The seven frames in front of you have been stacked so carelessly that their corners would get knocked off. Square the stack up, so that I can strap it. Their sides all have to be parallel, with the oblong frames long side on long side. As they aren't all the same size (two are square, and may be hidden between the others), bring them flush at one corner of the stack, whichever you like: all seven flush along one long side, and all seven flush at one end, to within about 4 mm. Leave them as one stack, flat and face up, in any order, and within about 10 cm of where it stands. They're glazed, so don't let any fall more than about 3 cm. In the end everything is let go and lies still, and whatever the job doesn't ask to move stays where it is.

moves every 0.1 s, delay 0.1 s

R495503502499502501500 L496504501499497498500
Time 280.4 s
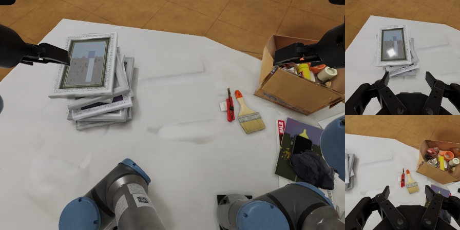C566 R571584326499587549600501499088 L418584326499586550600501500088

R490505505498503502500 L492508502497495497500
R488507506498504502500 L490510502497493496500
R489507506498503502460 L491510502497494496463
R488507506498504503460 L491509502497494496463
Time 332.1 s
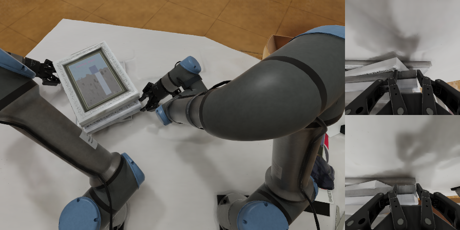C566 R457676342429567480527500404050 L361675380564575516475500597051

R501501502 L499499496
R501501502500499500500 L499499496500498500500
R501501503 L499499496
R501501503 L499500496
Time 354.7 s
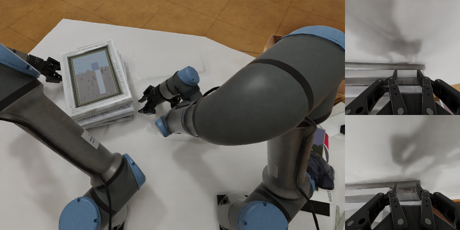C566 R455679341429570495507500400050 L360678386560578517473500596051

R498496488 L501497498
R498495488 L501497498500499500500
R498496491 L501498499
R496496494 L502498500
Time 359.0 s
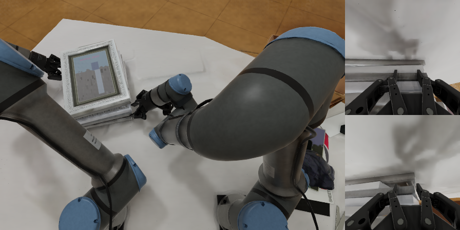C566 R447676335429570500500500400050 L363676388560579516475500597051

R511502506 L494502498
R509503510500498501500 L495502498
R508505513 L495502499
R506506514500498500500 L496502499500499500500
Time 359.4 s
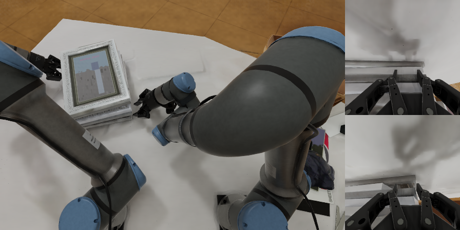C566 R450677337428569498502500400050 L362676388560578515475500597051

R504506515500498500500 L497502499
R503506516 L498502499
R503506515500498500500 L498502499
R503504511 L498502499
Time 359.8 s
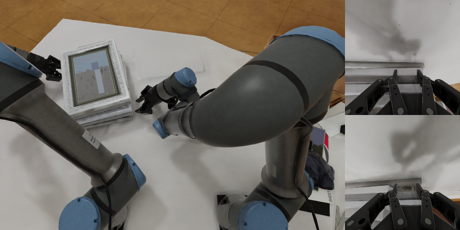C566 R452679342428569497505500400050 L361677388560578516475500597051

R501504512500498500500 L499502499
R499504513 L499503499500499499500
R498505516500498500500 L500503499
R498505515 L500503500
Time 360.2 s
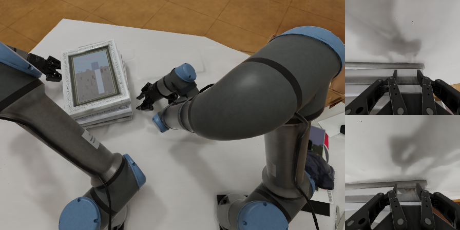C566 R452680347428570495508501400050 L361678387561578516474500597051

R499504512499498500500
R497504512 L501503501
R495504513500498500500 L501503501
R493504515 L502504500
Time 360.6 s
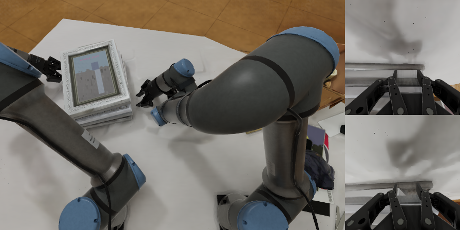C566 R451681352429570493510500401050 L361678387561578517474500596051

R494504514500498500500 L503504500500500499500
R496503509 L502503500
R495503508499498500500 L502502501
R493502508 L502502501
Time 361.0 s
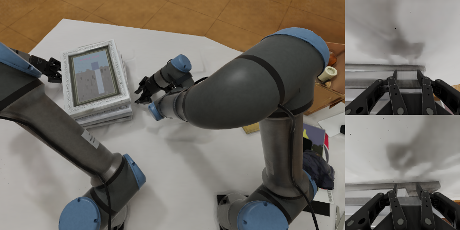C566 R448682356429570491513500401050 L361680387561577517473500596051

R491502510500499501500 L502502501
R493502508500499501500 L502503500500500499500
R495502506 L502502500
R495502505 L502502500
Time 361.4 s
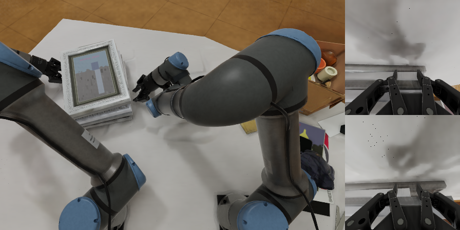C566 R445682359429569490515500401050 L362680388562577517474500596051

R494502505500500500500 L501502500
R493502505 L501503500
R494502503500499500500 L501503500
R495502502 L502501501
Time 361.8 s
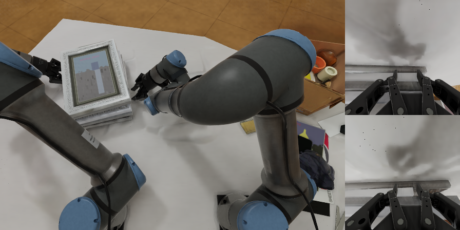C566 R443682361429569489515500401050 L362681388562577517474500596051

R495501502 L503500501
R496501501 L503500501
R497501501 L503500501
R497501501 L503499501
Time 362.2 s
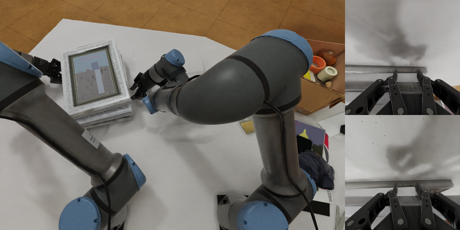C566 R442682362429569489516501401050 L363682388562577517473501596051

R496501502 L504498501
R496501502 L503498501
R497501501 L502497503
R497501501500501500500 L502498503
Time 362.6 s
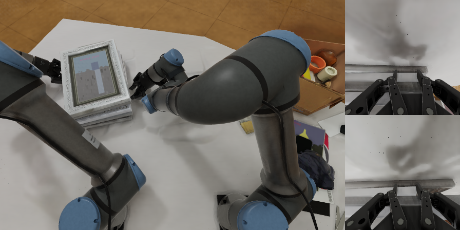C566 R441682362429569488516500401050 L364682388562577517473501596051

R497501500 L503498503
R497501500500502500500 L503499503500501499500
R497500499 L503499504500502499500
R497500498 L503499503
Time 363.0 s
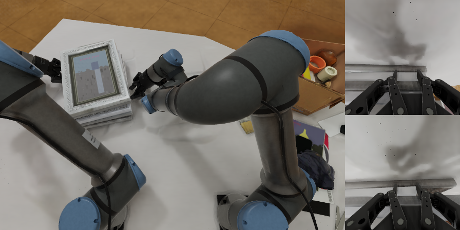C566 R440682362429570489515500401051 L364681389562577517474501596051

R497500498500501500500 L503500503
R497500497 L503500503500502500500
R497500497500502500500 L503500504
R496499496 L503500504
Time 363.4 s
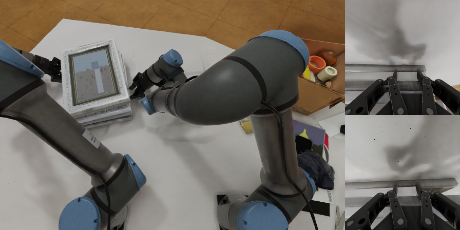C566 R440682362429570490513500401050 L364681389562577516475500597051

R496499496500502501500 L503500503500502500500
R496499496 L503499504
R496499497500502501500 L504500503500503500500
R496499497 L503500504
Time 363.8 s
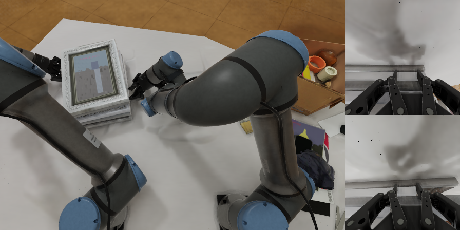C566 R440682361429570492511500401050 L363681390562577514477500597051

R497500497 L503500503
R497499497 L504500502
R498499498 L503500501
R498499498 L503500501
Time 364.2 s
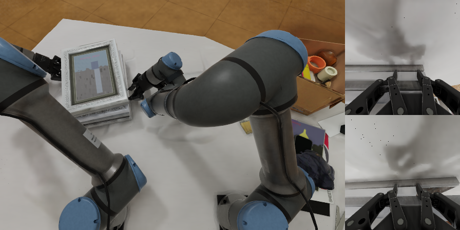C566 R439682361429570493510500401050 L364681391562577514478500598051

R498499498 L503500501
R498499498 L503500501
R498499498 L503500501
R498499498 L503500501
R498499498 L503500501
R497499497 L503500501
R497499496500501500500 L504500501500502499500
R497499496 L504500501
R497499495 L504500501
R497499495 L504500501
R497499495500501501500 L504500501
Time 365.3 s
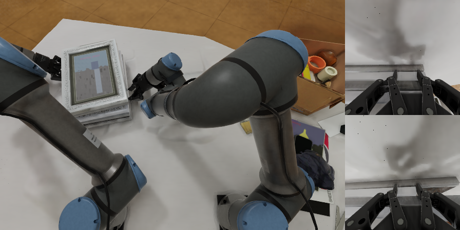C566 R439682361429570494509500400050 L364681391563577513480500598051

R497499496 L503500500
R497499496 L503499500500502500500
R497499496 L503499500
R497499496 L503500501
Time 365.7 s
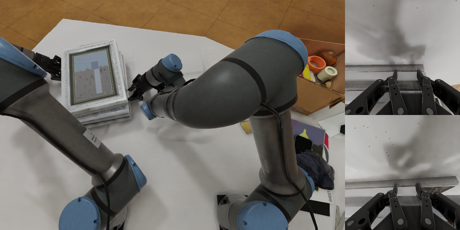C566 R439682360428570495508501400050 L364681391563577512481500598051

R497499496 L503500501
R497500497 L503500501
R497500497 L503500501
R497500497 L503500501
R497500497 L503500500
R497500497 L503500500
R497500497 L503500501
R499500496 L500500500
R501500495 L498500499
R505499491499499499500 L492499499500502499500
R509498490500499498500 L487499499500504499500
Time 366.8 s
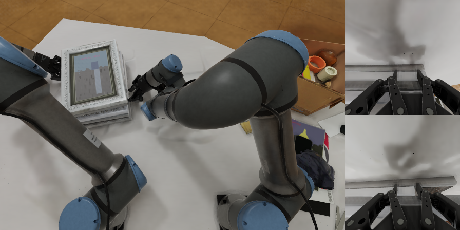C566 R439682359429570494508500400050 L364681391563576512482500598051

R510497488500498497500 L486499502500505499500
R509496487501498497500 L490499503500504499500
R508496486501498496500 L492498505500503499500
R506497491 L495498503
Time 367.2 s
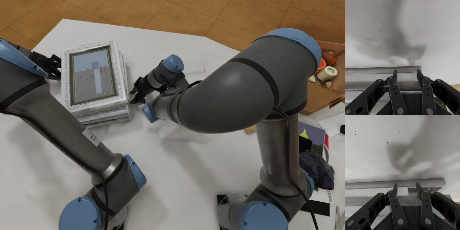C566 R443681354432573493511500401050 L359680392565576508487500599051

R505497491500498498500 L496498504500502500500
R505496489500498498500 L498498506500503499500
R507494485500498497500 L497497508500504499500
R506495486501498496500 L499498508500503499500
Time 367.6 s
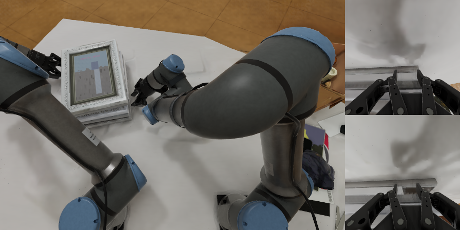C566 R445680350434575491513500401050 L358680394566575507490500599051

R505495487501498497500 L501497509500503500500
R503496487501498497500 L502496511500504499500
R503496488500498497500 L503496512500505499500
R502496490500498497500 L502497510500504499500
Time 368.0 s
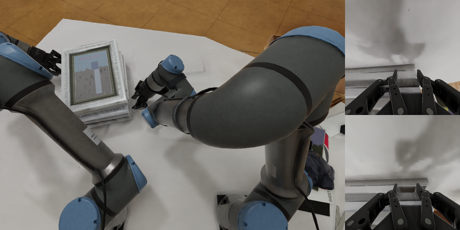C566 R447679346438578490516501401050 L358678397567574504494500600051

R501496492 L505497508500504499500
R499497492500500499500 L505497507500503499500
R499498493500500499500 L506497506500503499500
R499498494500499499500 L505498505500503500500
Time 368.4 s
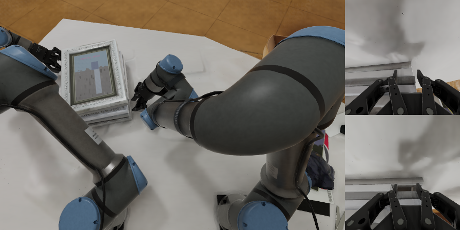C566 R447677343440579489518500402050 L359677400568573501499500600051

R498498495500499499500 L506498503500503500500
R496499496 L507499501500503500500
R495499497501500499500 L507499500
R496499498 L505499500500502499500
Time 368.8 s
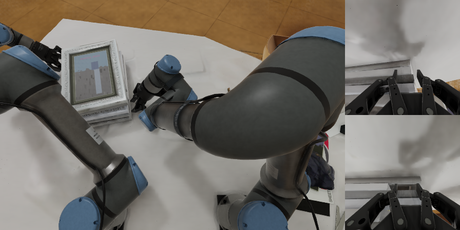C566 R447677341442580489519500402050 L361677401568573498502500600051

R496498498 L504499499
R497499499 L504498499
R497499499 L504499498
R497499500 L503497499
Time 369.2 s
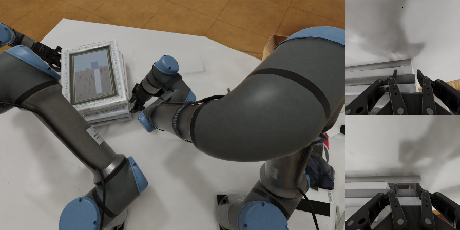C566 R445677340442581489519500402050 L363677400569573497503501600051

R497499500 L503497499
R497500500 L503498499
L502497499
R498500499 L502497499
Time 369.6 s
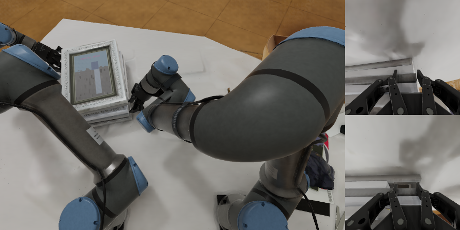C566 R445676340442581489519501402050 L364677400569573497503500600051

R499500500500500500500 L502497499
R499500500 L502498498
L502498498
R500500499 L501498497
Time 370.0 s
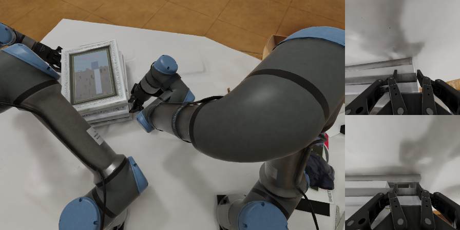C566 R444676340442581489519500402050 L364677399569573498503500600051

R500500499500499500500 L501498497500499500500
L501498497
R501499499 L500498497
L500498497
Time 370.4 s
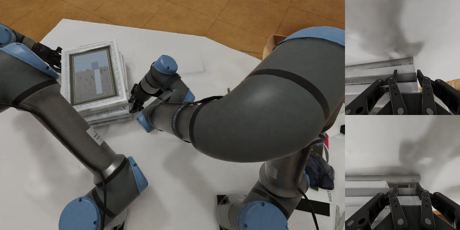C566 R445677340442581488520500402050 L364677399569573499502500600051

L500498496
L500498497
L500498498
L500498499
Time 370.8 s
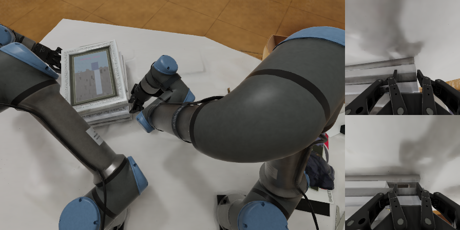C566 R445676339442581488520500402050 L364677398569573499502500600051

L500498499
L500498499
L500498499
L500498499
L500498499
R503500500 L498498500
R506500501 L496498502
R508499502 L493495503
R508498502 L492494504500499500500
R508498502500499500500 L492492503
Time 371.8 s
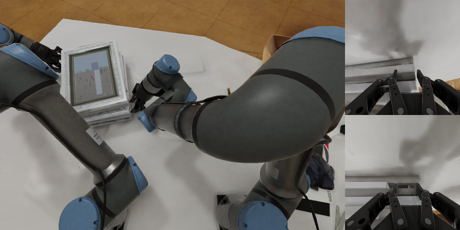C566 R447676340442581488520501402050 L363675399569573498502500600051

R504493503 L493490503
R500489504 L493488503500499500500
R497488503500499500500 L497491501
R497492502 L500495499
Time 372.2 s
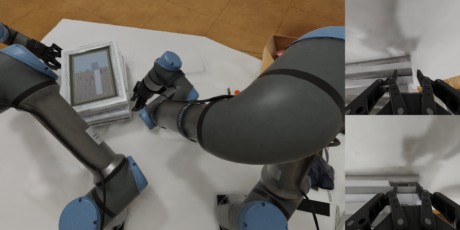C566 R448673341442581488521500402050 L360672400569573499501500600051

R497494501 L503498498
R497495502 L502496499
R498495501 L503497499
R498496501 L503497499
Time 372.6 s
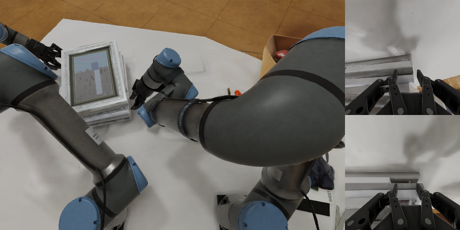C566 R447671341442581487522500402050 L361672399569573499501500600051

R498498500 L503497499
R497499500 L503497499
R496500499 L503497499
R497500499 L503498499
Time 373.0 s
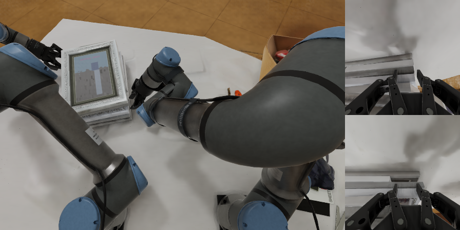C566 R447670342442581487522500402050 L362671399569573499501500600051

R497500499 L502498500
R497500500 L503498500
R497500499 L503497499
R498501499 L502497499
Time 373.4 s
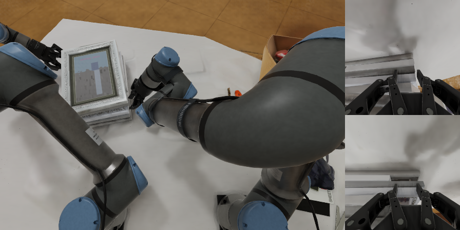C566 R446670341442581488522501402050 L363671398569573499501500600051

R498501499 L502497500
R498501499 L502498500
R498501498 L503498499
R498501498 L503497499
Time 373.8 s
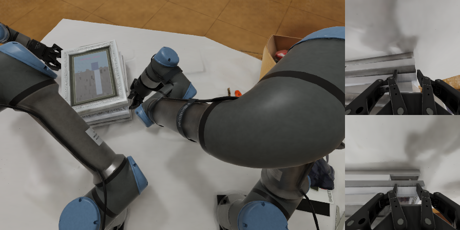C566 R445670341442581488522501402050 L363671398569573499501500600051

R499500497 L503497499
R500500497 L503497499
R500500497 L503498500
L502498500
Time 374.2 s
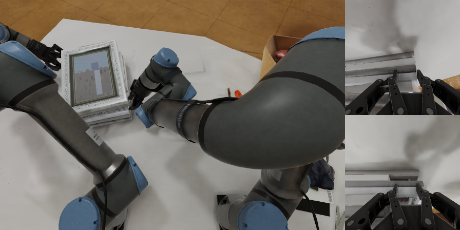C566 R445670340443581487522500402050 L364671398569573500501500600051

L502498500
L502498500
L502498500
L502498500
L502498500
L502498500
L502498500
R499499499500501500500 L502498501499501500500
R498499499 L503498501
R498499498 L503498501500502500500
R499499498500501500500 L503499501
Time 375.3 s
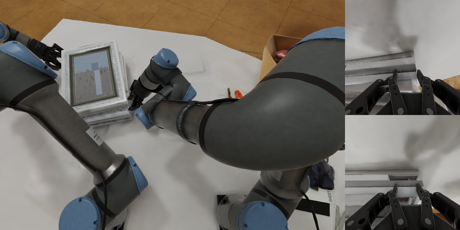C566 R445670340443581488521500402050 L364670398568573499501500600051

L503499501
L503499501
L502499501
L502499501
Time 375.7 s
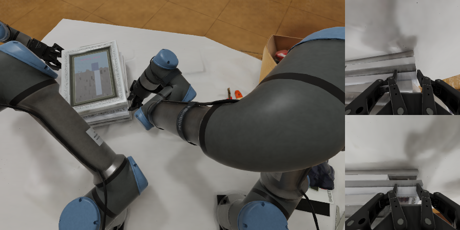C566 R445670339443581488520500402050 L364670398568573498502500600051

L502499501
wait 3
R502500501 L500500502
R504500502 L498500503
R508499504 L492500506499499501500
R511500506 L488499506499498501500
R509500505 L489500505
R507500509500500500460 L491500501500498501500
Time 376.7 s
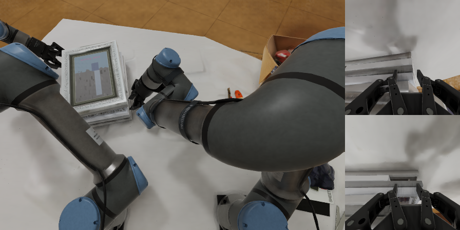C566 R447669341442581488520500402050 L362670400568573499501501600051

R506499513500499500460 L492499499
R506499515500499500460 L492498497500498501500
R504501514499499499468 L494497496500498501537
R503501515499500499485 L497498494500498501537
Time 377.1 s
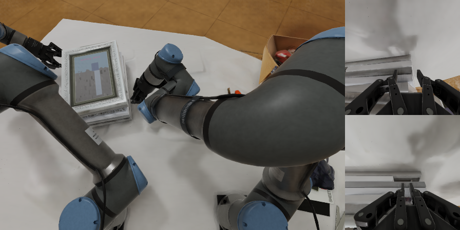C566 R449669344442581488522501402012 L359670399567574500499501600052

R502500517500500499492 L497497493500498501536
R502500517 L497496493500498501523
R501500516500499499500 L497497493500498501510
R501501517 L499497491
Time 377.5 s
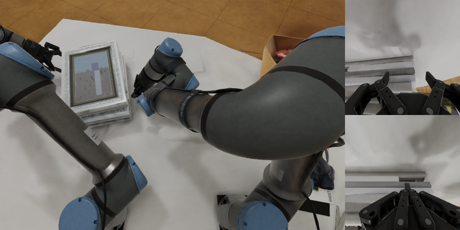C566 R449668350443581488522501402000 L358670397567575502497501600088

R499501516 L500497489500498501500
R499501517 L501496488500497502500
R499500517500499500500 L501496488500497502500
R499500517 L501496488500497502500
